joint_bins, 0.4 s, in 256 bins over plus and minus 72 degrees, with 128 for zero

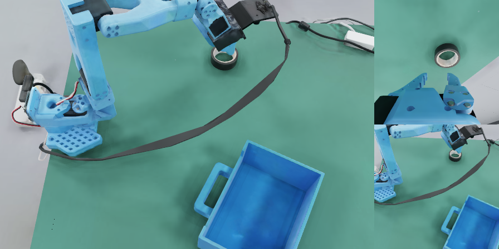R joints -29 4 10 50 91, 229 133 80, 35 20 -91, -48 88 1, 28. Camera 167 -305 583, 0 48 -88, 100 1 0

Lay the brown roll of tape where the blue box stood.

done
